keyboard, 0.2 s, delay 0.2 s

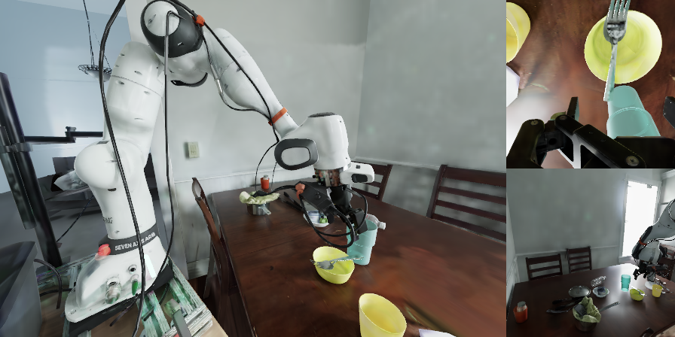R 254 296 425, 24 97 5, -25 1 97, 88. Camera 457, -1 22 98, 100 4 0

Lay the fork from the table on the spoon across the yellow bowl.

-
